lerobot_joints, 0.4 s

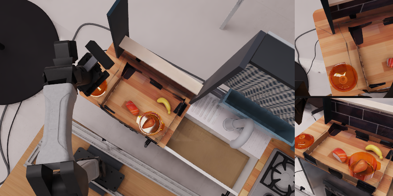R joints 38 88 68 -55 17 52, 246 172 113, 38 -8 -92, -28 -96 -3, 46. Camera 196 -83 953, 13 7 -99, 53 -85 1
{"j1.pos": 38.1, "j2.pos": 87.8, "j3.pos": 68.3, "j4.pos": -55.3, "j5.pos": 17.1, "j6.pos": 52.2, "grip.pos": 62}

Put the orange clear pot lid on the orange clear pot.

{"j1.pos": 38.2, "j2.pos": 89.8, "j3.pos": 65.1, "j4.pos": -52.7, "j5.pos": 17.5, "j6.pos": 52.5, "grip.pos": 62}
